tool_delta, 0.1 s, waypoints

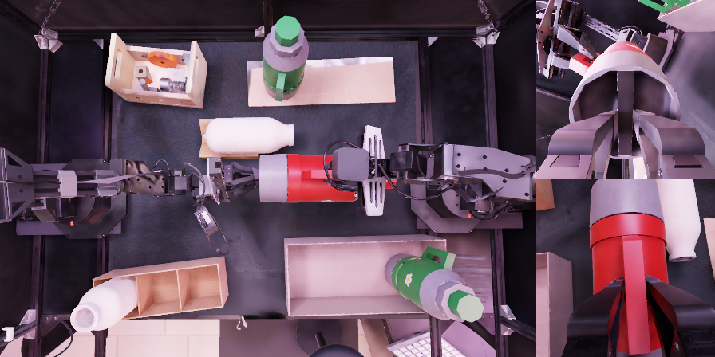R 113 618 49, -64 77 -1, 0 1 100, 15. L -14 685 49, 100 2 2, -1 93 -37, 13. Camera 857, 0 100 7, 100 0 0

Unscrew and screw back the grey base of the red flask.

R498500498500500500485 L500496500499501401487
